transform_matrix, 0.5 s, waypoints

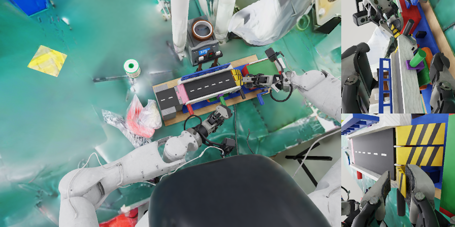R 458 -360 112, 44 77 -47, 4 -54 -84, 17. L 329 -220 158, 36 -89 -28, -31 17 -94, 69. Camera 193 25 1044, 21 -5 -98, -25 -97 0
right matrix: 0.897 0.039 0.441 0.458 -0.354 -0.536 0.767 -0.360 0.266 -0.843 -0.467 0.112; gripper: 0.017
left matrix: -0.882 -0.306 0.357 0.329 -0.419 0.167 -0.892 -0.220 0.213 -0.937 -0.275 0.158; gripper: 0.069

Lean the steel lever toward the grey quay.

right matrix: 0.897 0.040 0.440 0.436 -0.353 -0.536 0.767 -0.398 0.267 -0.843 -0.467 0.150; gripper: 0.018
left matrix: -0.882 -0.306 0.358 0.329 -0.420 0.166 -0.892 -0.220 0.214 -0.937 -0.275 0.158; gripper: 0.070
